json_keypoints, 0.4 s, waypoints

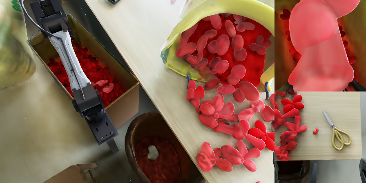R 273 -270 313, 47 1 -88, 1 -100 0, 98. L 48 768 -168, 4 34 -94, 100 -10 1, 49. Camera 6 -60 753, 22 36 -91, 86 -51 0
{"right": {"points": [216.3, -271.3, 418.4, 272.0, -211.5, 312.6, 273.5, -329.5, 312.4]}, "left": {"points": [43.5, 727.3, -55.3, 82.4, 764.7, -167.8, 14.2, 771.5, -168.2]}}

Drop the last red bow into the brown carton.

{"right": {"points": [216.3, -271.3, 418.6, 272.1, -211.4, 312.8, 273.6, -329.6, 312.7]}, "left": {"points": [42.4, 721.9, -72.9, 78.0, 757.2, -186.5, 14.7, 763.0, -186.7]}}
